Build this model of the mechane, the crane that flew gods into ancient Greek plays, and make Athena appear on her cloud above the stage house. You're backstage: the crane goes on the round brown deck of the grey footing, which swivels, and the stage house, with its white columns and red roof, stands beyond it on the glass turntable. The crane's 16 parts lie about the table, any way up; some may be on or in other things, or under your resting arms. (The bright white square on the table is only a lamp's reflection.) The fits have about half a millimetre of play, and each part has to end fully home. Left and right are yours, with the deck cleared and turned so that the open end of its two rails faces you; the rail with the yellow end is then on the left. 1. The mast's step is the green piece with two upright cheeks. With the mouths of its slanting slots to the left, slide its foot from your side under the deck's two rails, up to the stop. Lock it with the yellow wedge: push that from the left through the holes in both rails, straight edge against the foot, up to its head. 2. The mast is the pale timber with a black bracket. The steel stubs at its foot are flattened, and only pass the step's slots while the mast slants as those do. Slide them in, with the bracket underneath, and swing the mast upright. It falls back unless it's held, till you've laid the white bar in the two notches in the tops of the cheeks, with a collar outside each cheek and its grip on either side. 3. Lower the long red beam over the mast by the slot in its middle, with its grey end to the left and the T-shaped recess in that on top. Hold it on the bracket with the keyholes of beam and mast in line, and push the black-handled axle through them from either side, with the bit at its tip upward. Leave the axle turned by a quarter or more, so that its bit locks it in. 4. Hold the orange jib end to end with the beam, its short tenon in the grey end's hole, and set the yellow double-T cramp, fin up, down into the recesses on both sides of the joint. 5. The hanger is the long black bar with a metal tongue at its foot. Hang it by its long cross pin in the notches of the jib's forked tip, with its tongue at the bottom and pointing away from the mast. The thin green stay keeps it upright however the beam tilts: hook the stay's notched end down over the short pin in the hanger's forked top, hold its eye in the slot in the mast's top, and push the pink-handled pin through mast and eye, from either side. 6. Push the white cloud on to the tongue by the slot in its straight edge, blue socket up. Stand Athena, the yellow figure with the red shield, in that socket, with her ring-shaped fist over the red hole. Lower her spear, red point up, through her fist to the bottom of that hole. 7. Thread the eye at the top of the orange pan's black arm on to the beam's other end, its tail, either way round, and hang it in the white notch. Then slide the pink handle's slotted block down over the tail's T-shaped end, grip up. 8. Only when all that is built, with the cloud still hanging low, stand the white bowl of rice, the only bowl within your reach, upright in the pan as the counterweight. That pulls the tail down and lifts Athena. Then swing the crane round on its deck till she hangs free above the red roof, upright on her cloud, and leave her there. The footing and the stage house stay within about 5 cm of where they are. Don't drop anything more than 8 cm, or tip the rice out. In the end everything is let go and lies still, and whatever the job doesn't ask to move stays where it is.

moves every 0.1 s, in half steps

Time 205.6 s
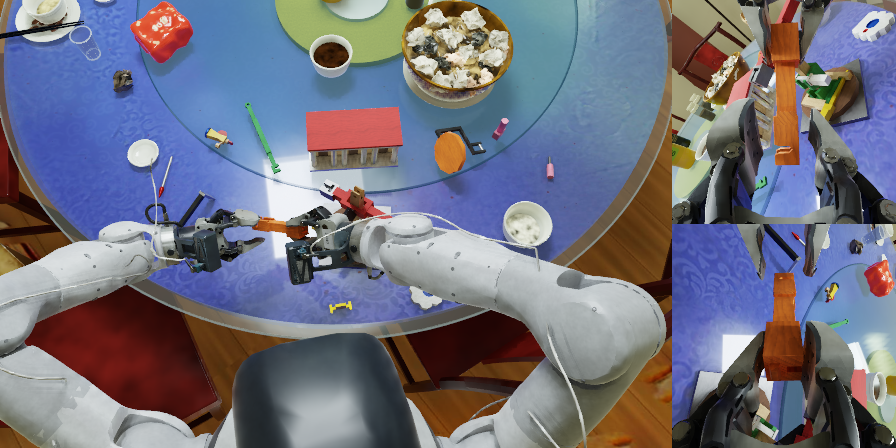C569 R478735332419549533491435576026e576654271 L466736332598507521511565425038e385670272

R500504500505498498490 L507510503505502493500
R499504502507496499490 L509510504505502493500
R500504500 L506508502
L504502502
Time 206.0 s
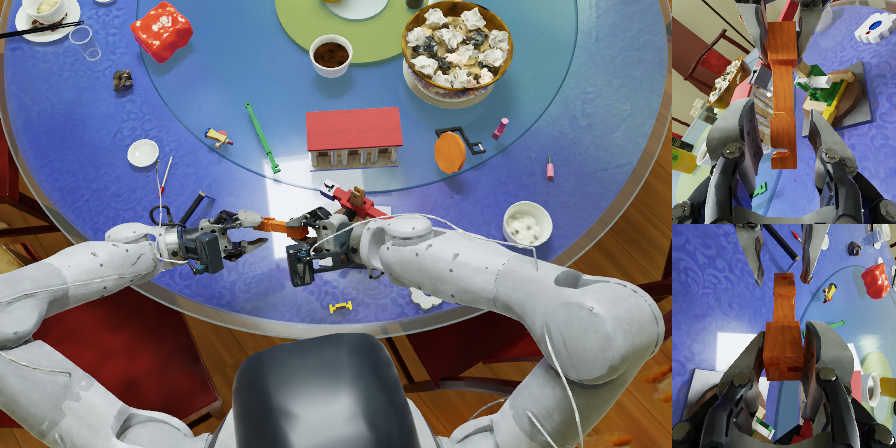C569 R478735332419549533490433574026e575654271 L467738332598504520512566426038e386673274

hold
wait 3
L518500503
L530500506
L533498503
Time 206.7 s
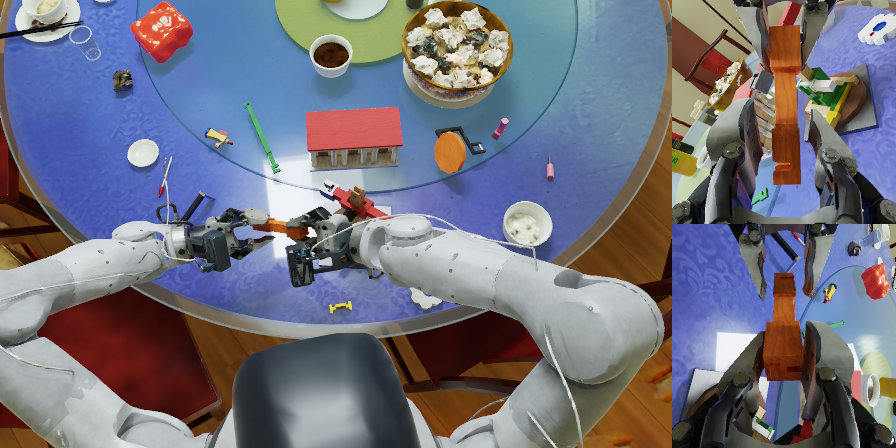C569 R478735332419549533489433573026e575654271 L471737333598504520513567426038e387673276

L522498500
L517500501
L516502502
L517500501499502502500
